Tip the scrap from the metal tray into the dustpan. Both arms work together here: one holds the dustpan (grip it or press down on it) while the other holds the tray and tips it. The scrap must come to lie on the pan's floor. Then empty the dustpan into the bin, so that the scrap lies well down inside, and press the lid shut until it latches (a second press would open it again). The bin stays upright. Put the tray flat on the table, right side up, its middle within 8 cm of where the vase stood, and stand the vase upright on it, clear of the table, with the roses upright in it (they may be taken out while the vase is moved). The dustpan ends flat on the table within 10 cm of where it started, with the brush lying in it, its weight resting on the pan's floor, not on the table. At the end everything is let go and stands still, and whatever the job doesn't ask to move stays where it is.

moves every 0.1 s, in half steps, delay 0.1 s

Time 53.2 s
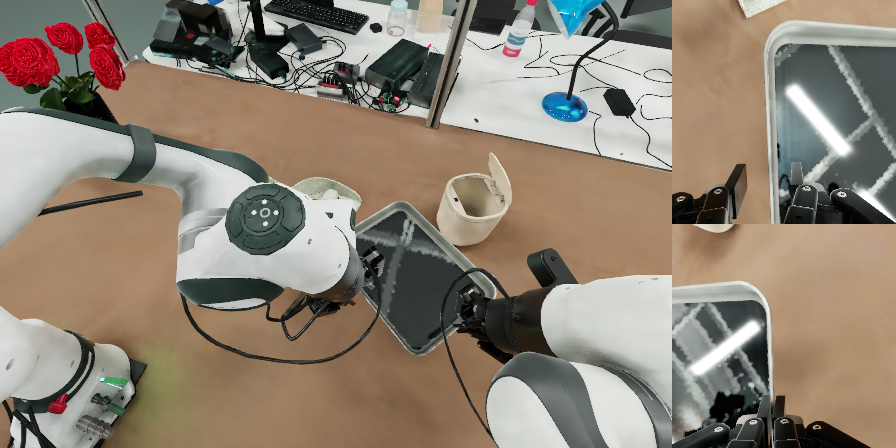C556 R550648300478593531553538424006e589542174 L508647314529593522576464554035e388530279

L525522493492500500500
L523516493492500500500
L523510493492502500500
L521508493494502499500
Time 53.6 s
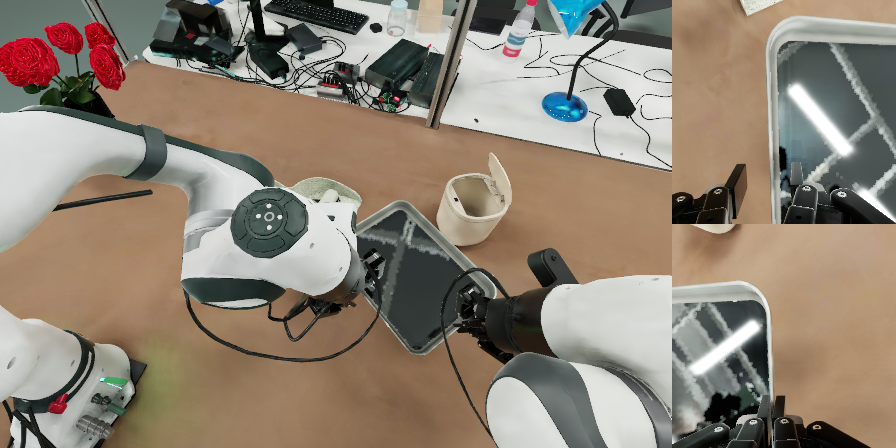C556 R550648300478592531554538425006e589542174 L509649314529593522575464555035e390531281

L521508493494502499500
L521508492494502499500
L521508492494500501500
L519508492494500501500
L519510494492500502500
L519510494492500502500
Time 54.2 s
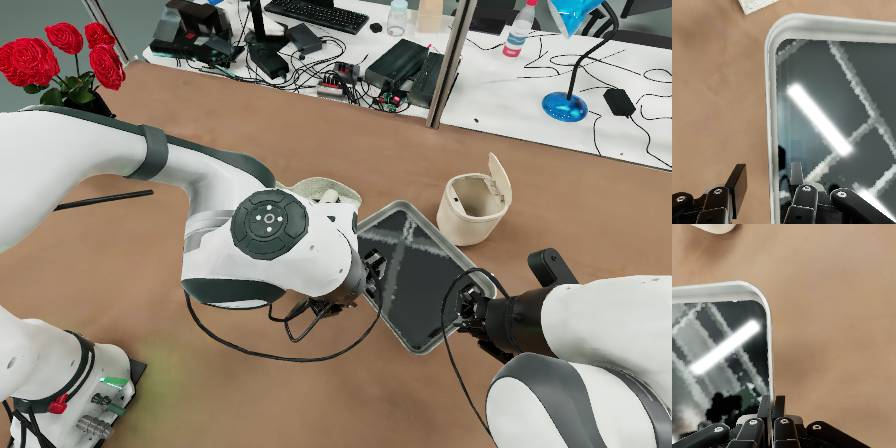C556 R550648300478592531554538425006e589542174 L509648314529593522575463555035e390531282

L517510494492500502500
L519510494492502502500
L519510494492502502500
L519510494492502502500
L519510494492502502500
L519510492492502502500
L515510495492502502500
L511508496
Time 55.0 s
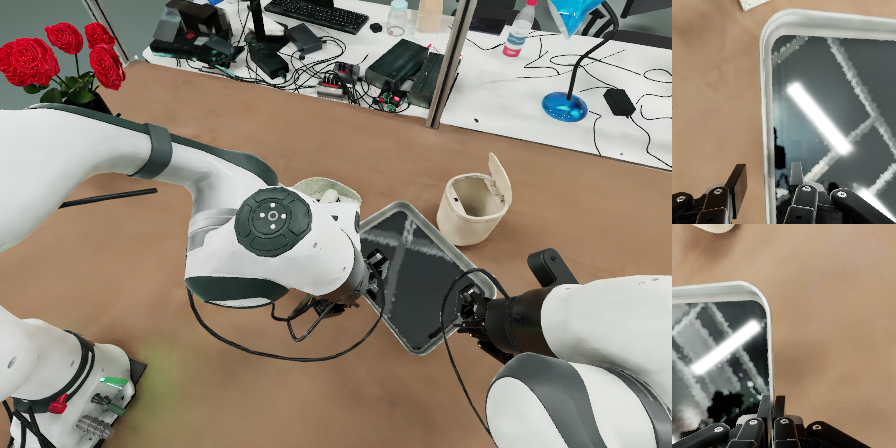C556 R550648300478593531554538425006e589542174 L511649313529593521575464555035e391531283

L506506499
L504504499
hold
hold
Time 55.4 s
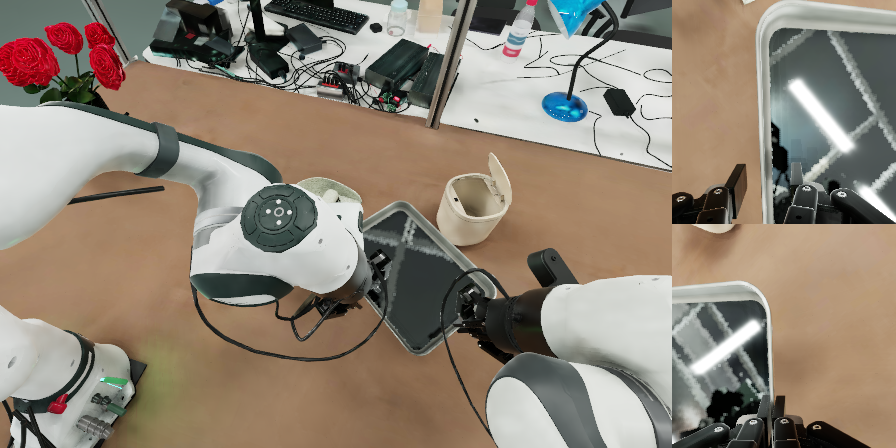C556 R550648300478593531554538425006e589542174 L512649313529594519575465556035e392531285

hold
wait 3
L498502500500500502465
L498500500500500502465
L498500500500500500467
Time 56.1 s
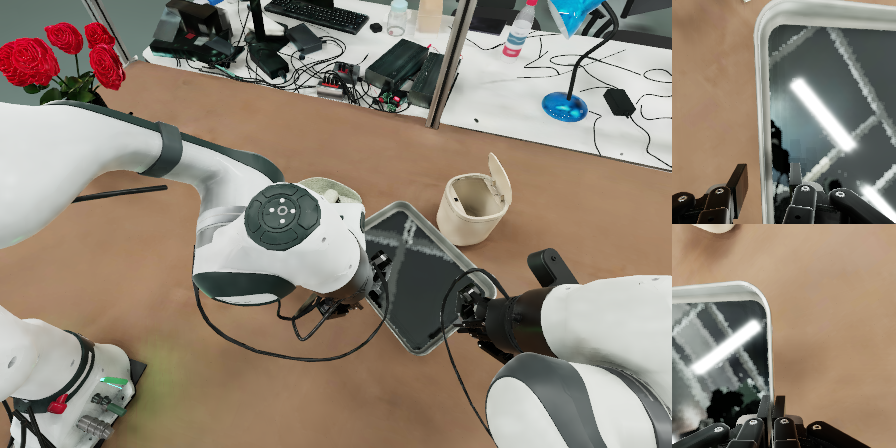C556 R550648300478593531554538425006e589542174 L512650313529594518576466556025e392531285

L498500500502500500482
L500498500502500500493
L500498500502500500493
L500498500502500500493
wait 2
